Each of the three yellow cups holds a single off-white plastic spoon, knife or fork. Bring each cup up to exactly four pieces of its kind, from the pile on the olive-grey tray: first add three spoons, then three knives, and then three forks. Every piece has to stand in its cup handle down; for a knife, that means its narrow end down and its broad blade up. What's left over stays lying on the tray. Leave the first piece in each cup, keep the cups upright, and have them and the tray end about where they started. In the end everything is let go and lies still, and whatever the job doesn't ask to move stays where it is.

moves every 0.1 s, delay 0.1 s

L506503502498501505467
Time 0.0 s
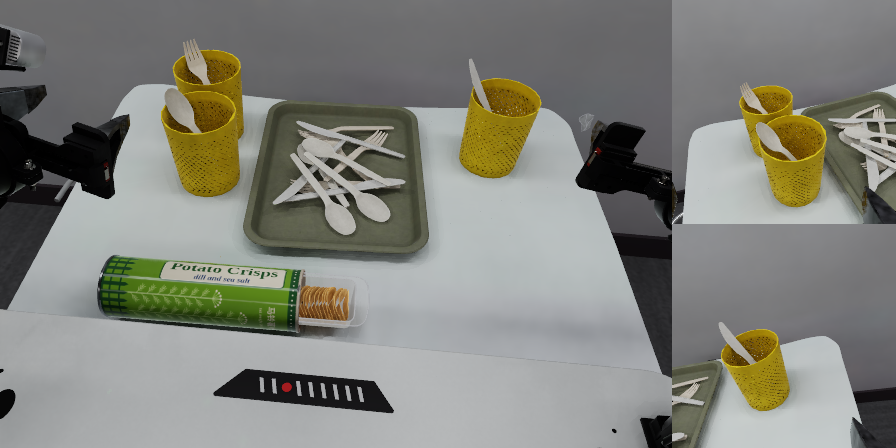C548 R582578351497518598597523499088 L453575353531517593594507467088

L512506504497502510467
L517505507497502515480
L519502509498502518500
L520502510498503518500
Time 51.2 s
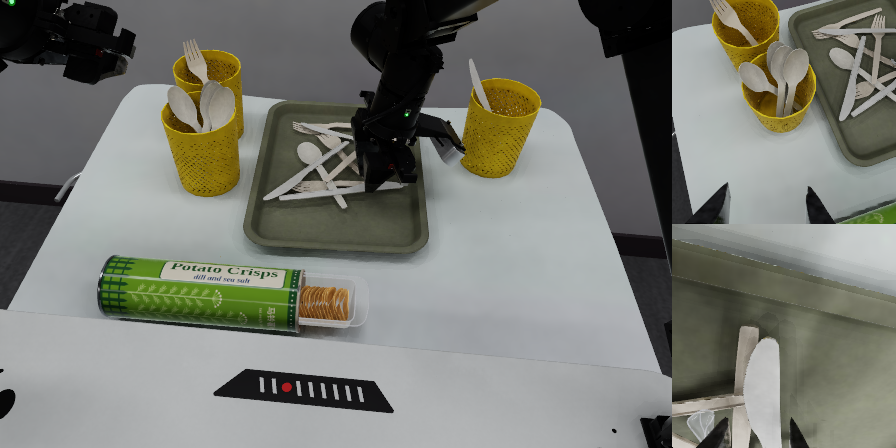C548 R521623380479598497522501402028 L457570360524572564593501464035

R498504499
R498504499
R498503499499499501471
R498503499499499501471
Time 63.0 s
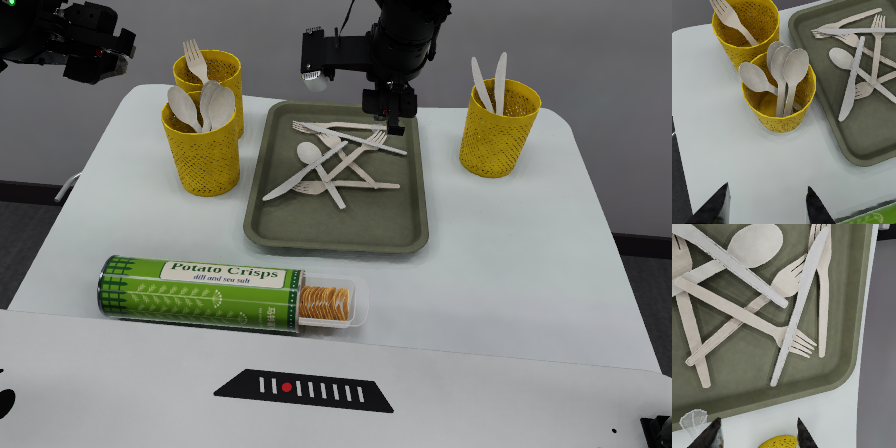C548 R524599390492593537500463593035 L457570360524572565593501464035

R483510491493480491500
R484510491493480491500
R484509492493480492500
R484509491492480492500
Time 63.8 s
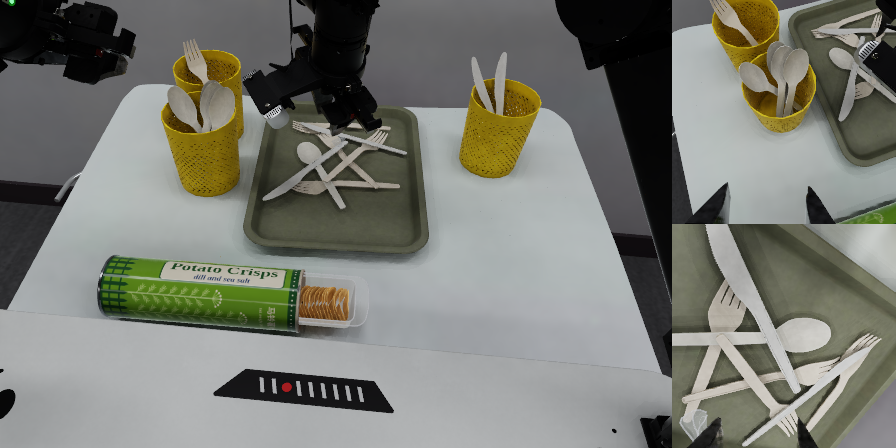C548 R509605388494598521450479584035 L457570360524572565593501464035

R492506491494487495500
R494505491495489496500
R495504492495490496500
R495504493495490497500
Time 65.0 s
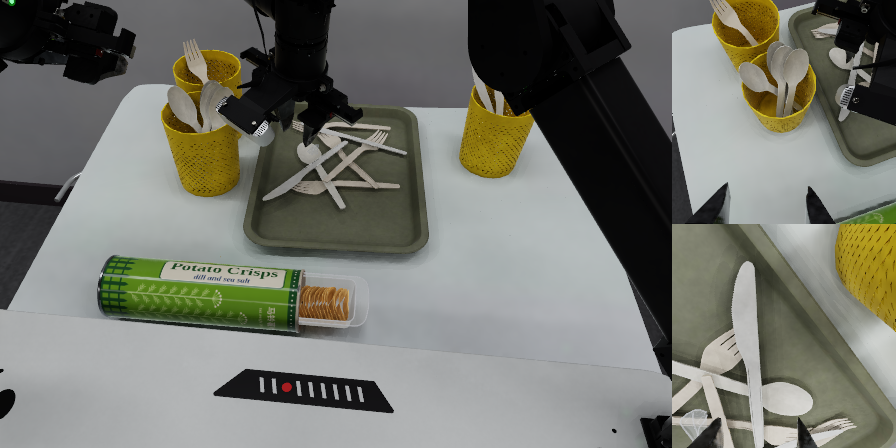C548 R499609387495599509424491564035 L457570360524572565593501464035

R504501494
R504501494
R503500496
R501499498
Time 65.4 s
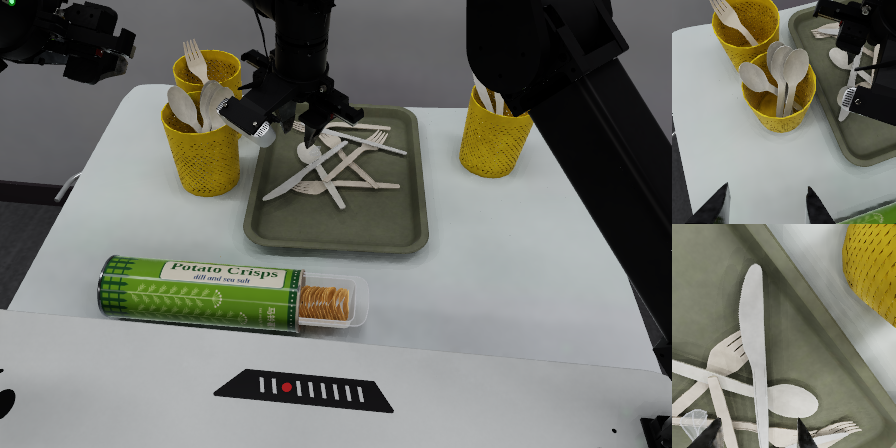C548 R500609386496600507423493564035 L457570360524572565593501464035

hold
hold
hold
hold
R500509500501500497490
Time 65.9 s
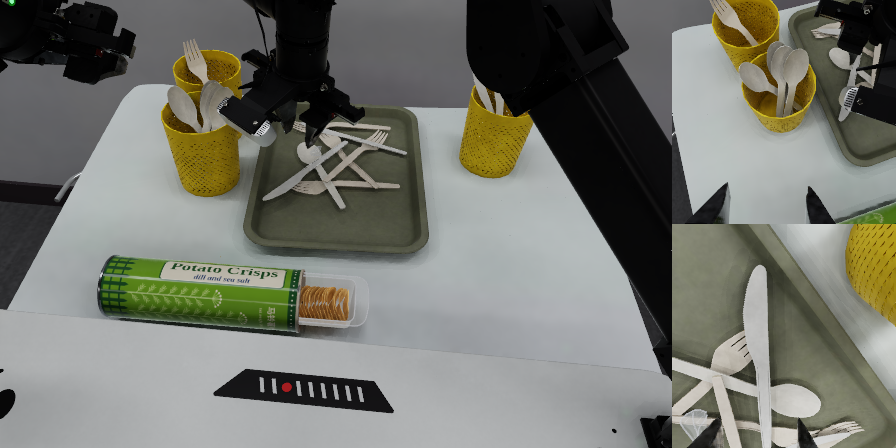C548 R500609386497600507423493564035 L457570360524572565593501464035

R500518500501500494490
R501528500502501491494
R502531501502501491500
R503527503502501494500
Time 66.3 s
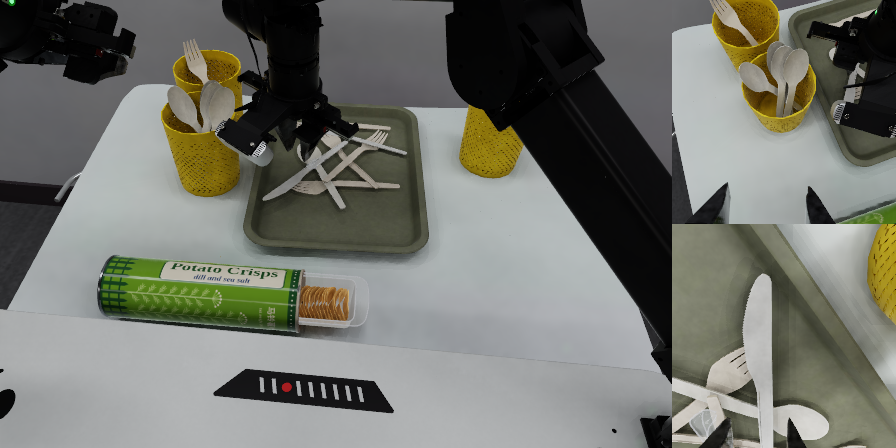C548 R500616385504600507422499563026 L457570360524572565593501464035

R502522504502501497500
R501515505
R502512504
R502506503
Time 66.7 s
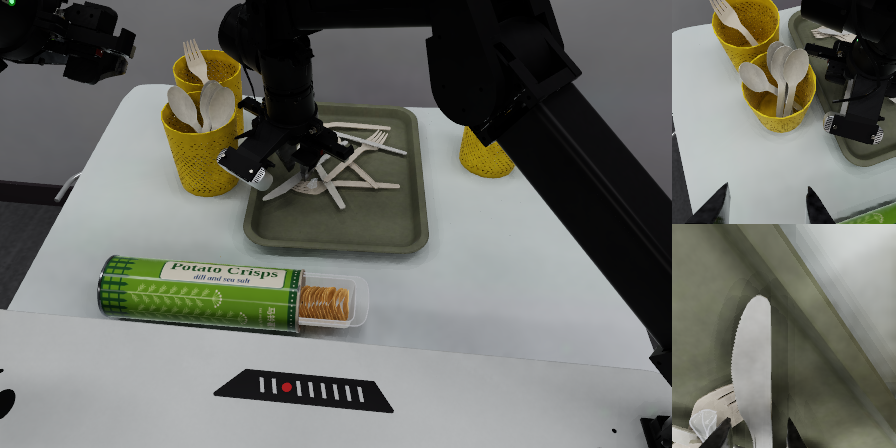C548 R500624385507599507422501563026 L457570360524572565593501464035

R502503503
R502501502
R502501502
R502501502501501499473
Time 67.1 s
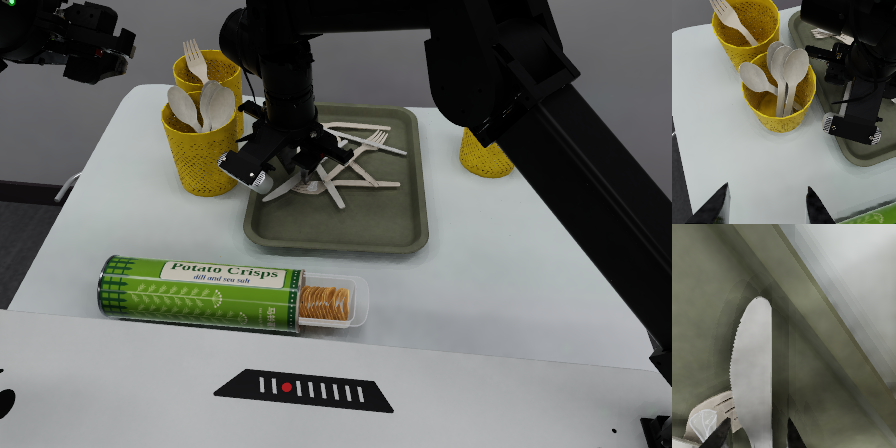C548 R500625385507599508422501563026 L457570360524572565593501464035

R502501502501501499473
R502501502500501500487
R501501501500501500487
R501500501500500500487
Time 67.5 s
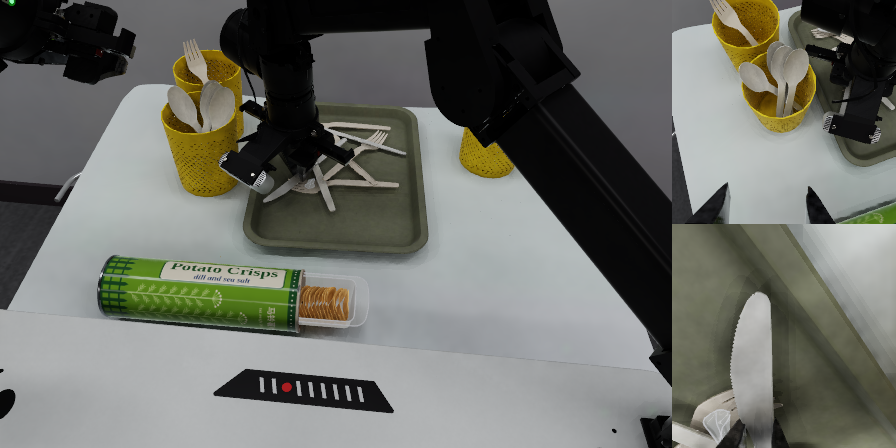C548 R500625386508599508423501563013 L457570360524572565593501464035

R500492500
R500483499
R502471500502505501490
R504462500504509502490
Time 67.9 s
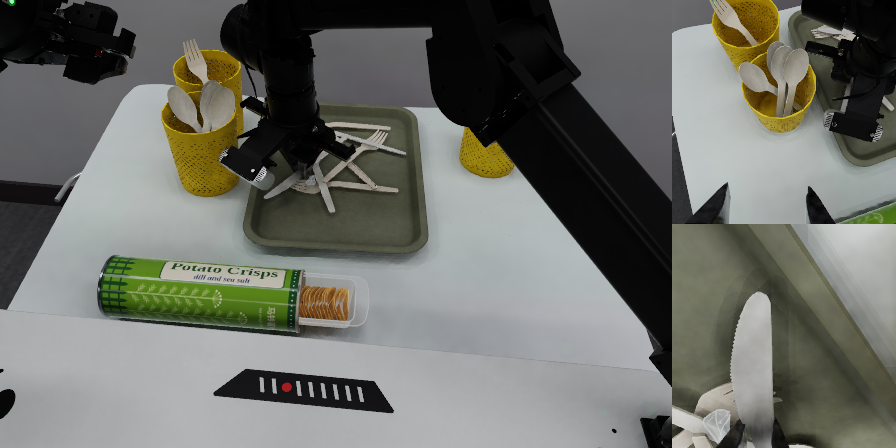C548 R501623386508599508423501564013 L457570360524572565593501464035

R506462502507513504490
R508468502508516504490
R507475504508517505490
R506477505508516505490
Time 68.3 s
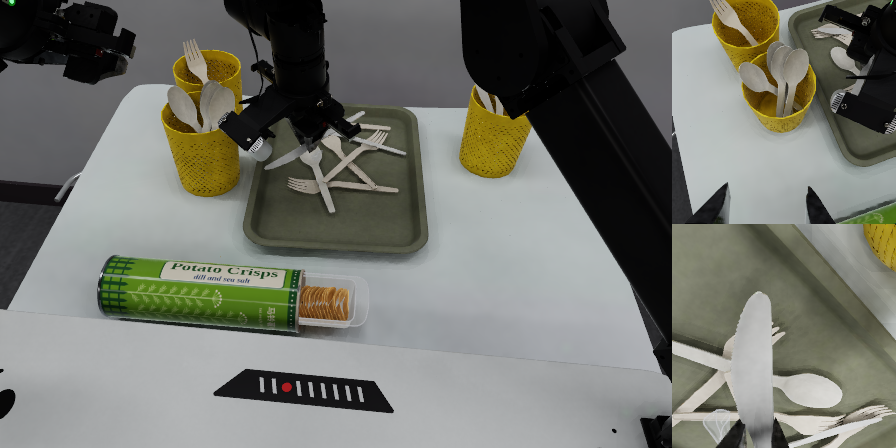C548 R503611386507599514435494575013 L457570360524572565593501464035

R505480504507513505490
R504482504506511505490
R501488503504507503490
R500492503502503502490
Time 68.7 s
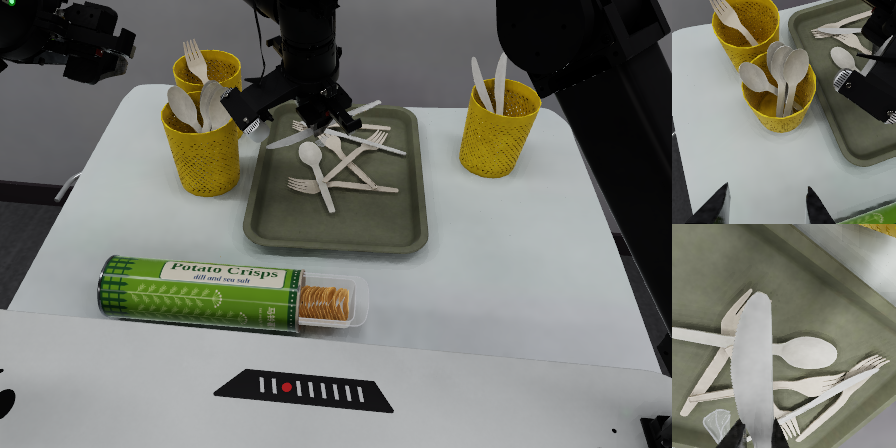C548 R505605387505598520447485584013 L457570360524572565593501464035

R500495502
R499495501
R499495501
R499495501
R499496501
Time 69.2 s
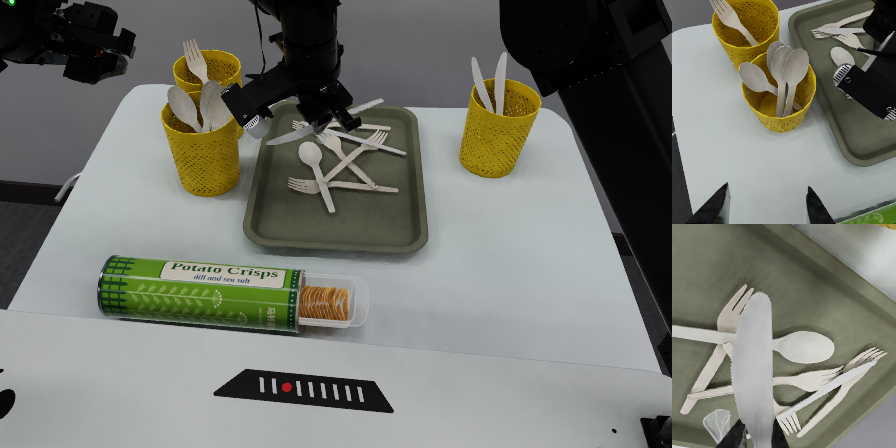C548 R506605387505598521449485584013 L457570360524572565593501464035

R499497501
hold
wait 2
R503496501503505502490
R506494502505509503490
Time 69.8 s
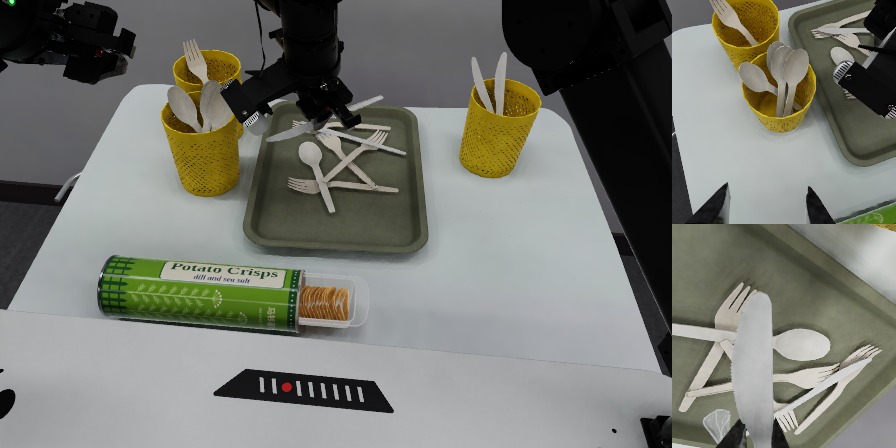C548 R506604387505597522449483585013 L457570360524572565593501464035

R509491505507515506490
R511490506509518507490
R513489507510519508490
R512488508510519509490
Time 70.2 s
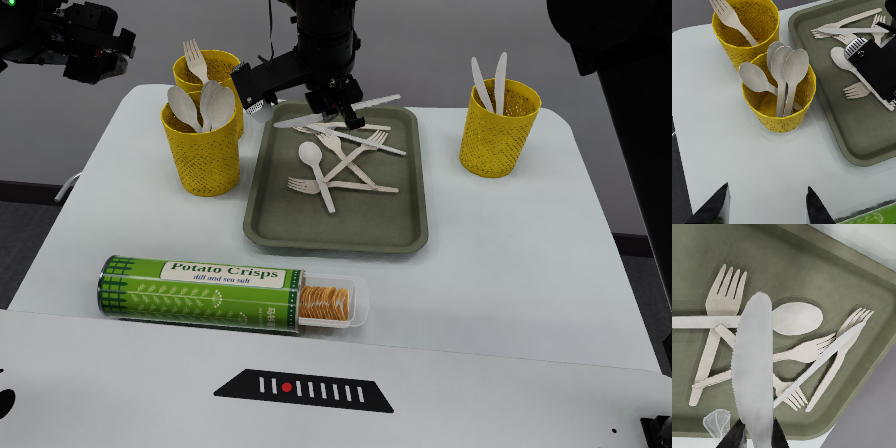C548 R510600388503595530466473590013 L457570360524572565593501464035

R512488508510519510490
R513489508510519510490
R513489508509519511490
R514488508509518512490
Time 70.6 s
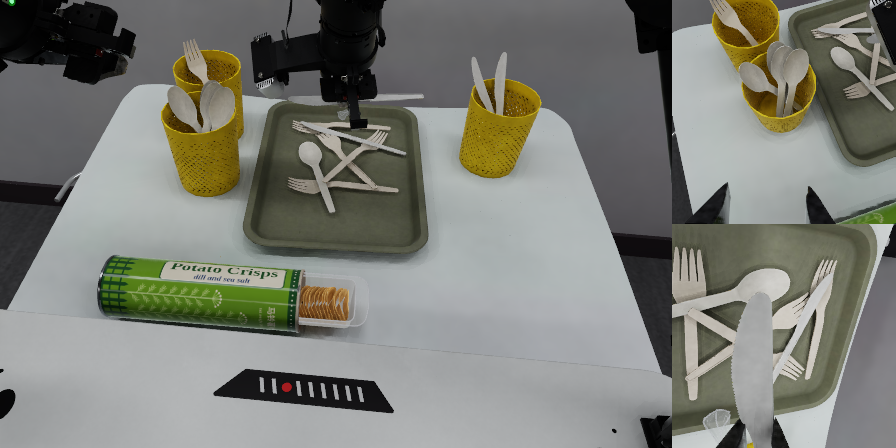C548 R515595389500591540491460591013 L457570360524572565593501464035

R515488508509518512490
R515488509510518512490
R515488509509518513490
R516488509509517514490
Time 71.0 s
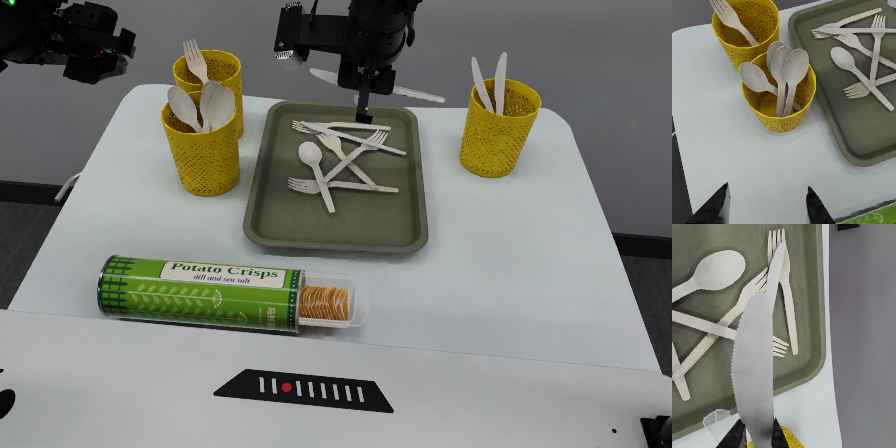C548 R521591391497586550517451585013 L457570360524572565593501464035

R517488509509517514490
R517488510509517514490
R517487510509516515490
R519487510509516516490
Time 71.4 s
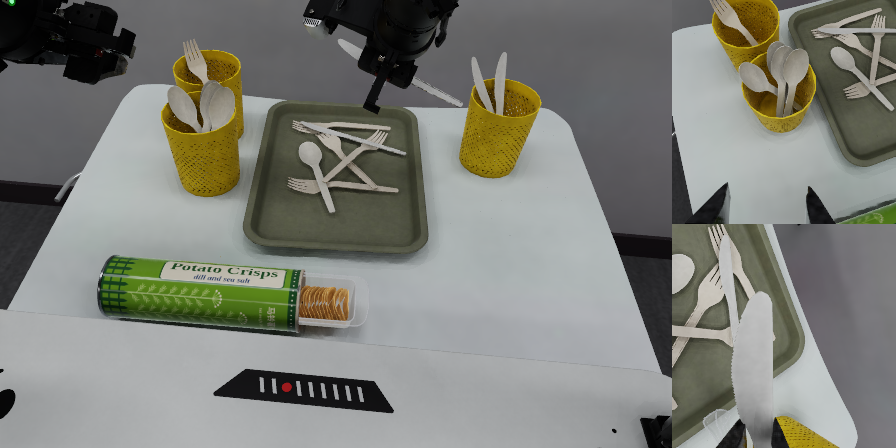C548 R528586393495580560542447574013 L457570360524572565593501464035

R519487510509515516490
R519487510509515516490
R520487510508514517490
R521487511508513518490
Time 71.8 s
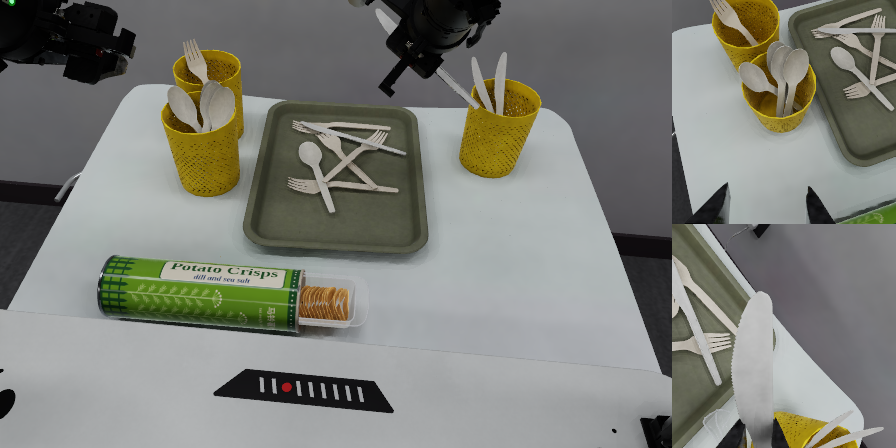C548 R536582395493572569564450558013 L457570360524572565593501464035

R523487511508513519490
R524486511509512519490
R524486512509512519490
R525486512508511519490
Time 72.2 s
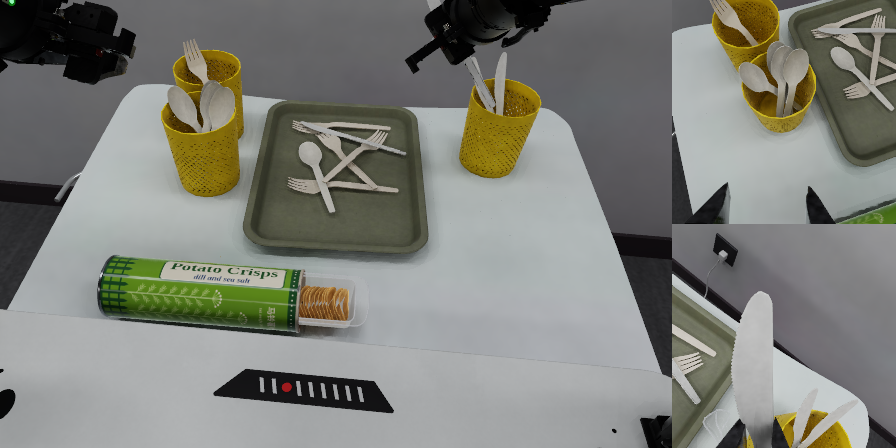C548 R546577398491563577582461541013 L457570360524572565593501464035

R525486512508510519490
R525486512508510520490
R525487511508509520490
R524488510507508519490
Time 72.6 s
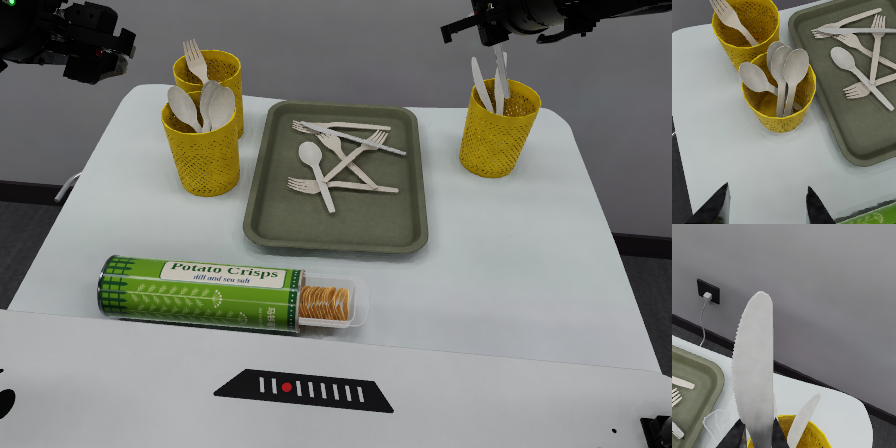C548 R557573402489553584594479526013 L457570360524572565593501464035

R520493510506507516490
R517499509505505514490
R511512507502503511490
R508522506500503508490
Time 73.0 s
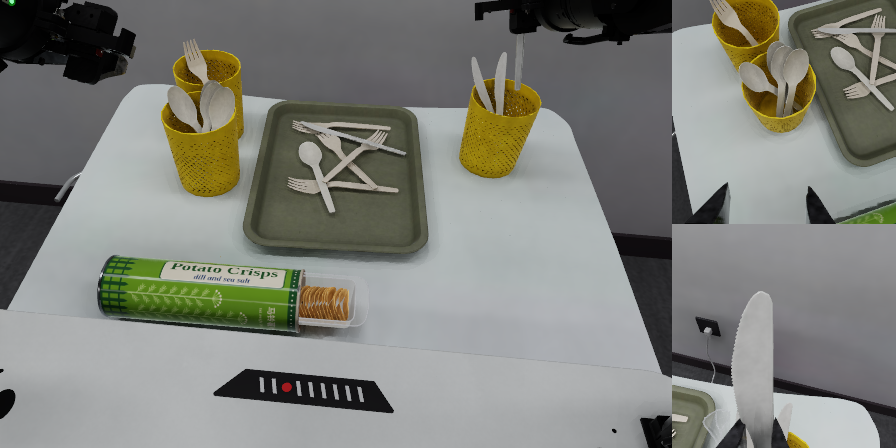C548 R566571404488546588599495516013 L457570360524572565593501464035

R503532504498502504490
R500536504497501502490
R499535503497500501490
R499530503498500500490
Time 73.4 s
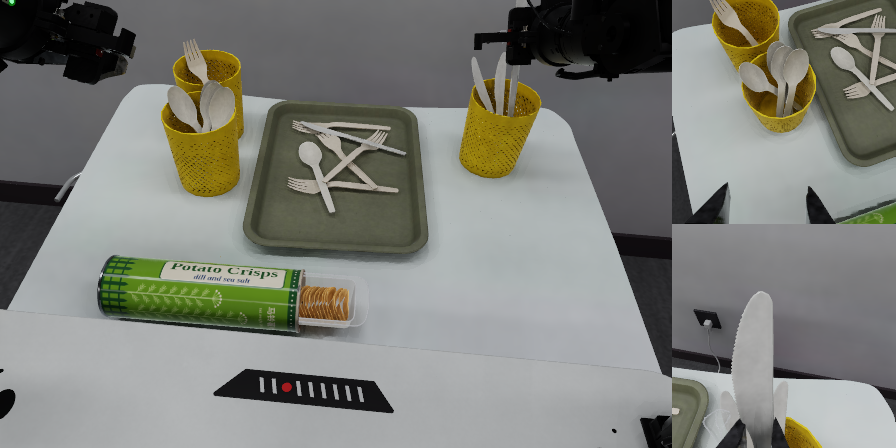C548 R567584405488549586599501514013 L457570360524572565593501464035

R499524503499500500490
R500520502
R500517502499500500490
R500513502
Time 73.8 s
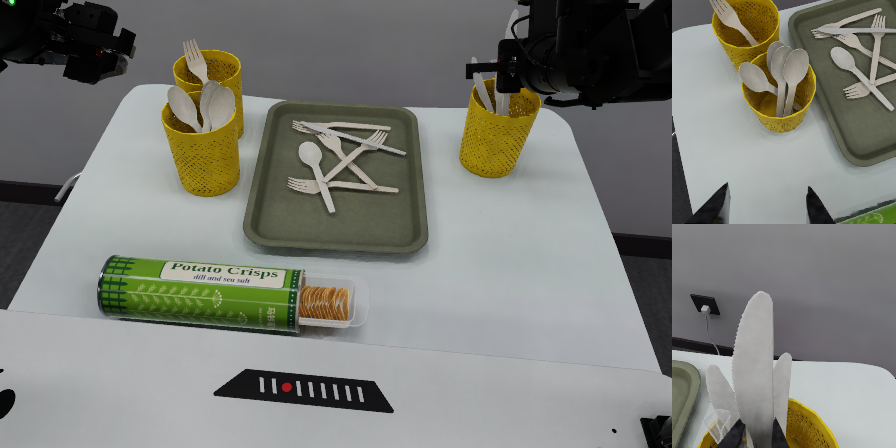C548 R567593405488552585599501514013 L457570360524572565593501464035

R500511502
R499509502
R499510501500500500490
R500510501
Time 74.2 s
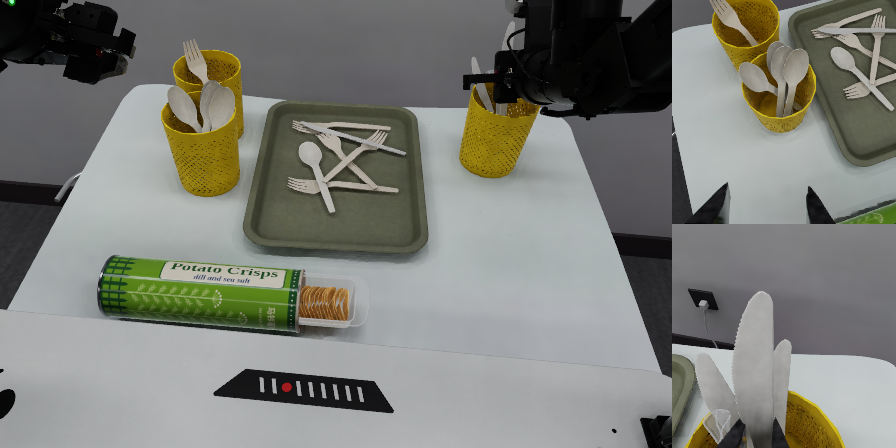C548 R567596405488553584599501514013 L457570360524572565593501464035

R500510501499500500490
R500509501
R500506501
R500504501
